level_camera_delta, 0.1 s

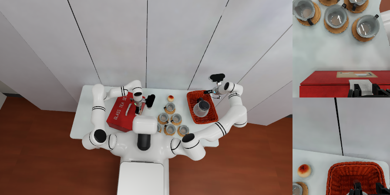R 468 1106 614, -6 91 42, 99 0 14, 33. L -48 1171 489, 0 100 0, -33 0 -94, 30. Camera 1355, 1 89 46, 100 -1 0

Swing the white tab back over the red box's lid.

R500500500500500500501 L483464517503500499501
